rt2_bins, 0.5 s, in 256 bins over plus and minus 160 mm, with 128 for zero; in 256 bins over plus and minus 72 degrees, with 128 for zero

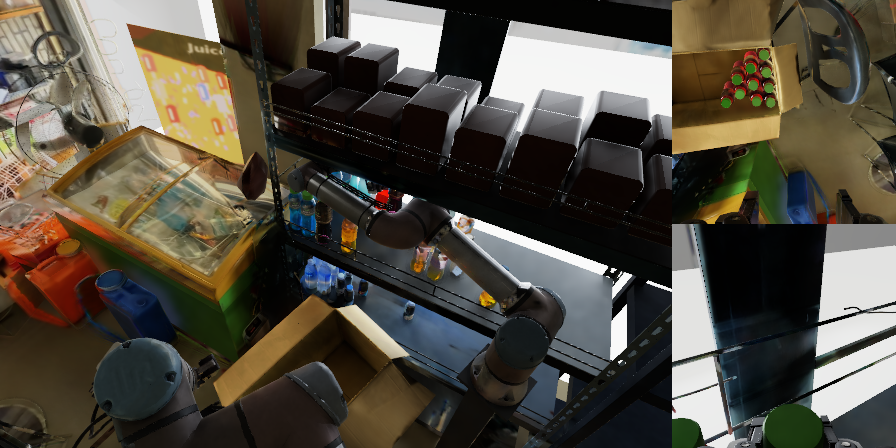R 673 -590 242, -17 -85 -50, -98 21 -2, 41. L 313 387 418, 41 -5 -91, 5 100 -3, 57. Camera -67 361 1055, 56 -48 -67, -65 -76 0

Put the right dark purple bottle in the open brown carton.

0 162 182 131 119 129 148 253 128 128 128 128 128 128 87
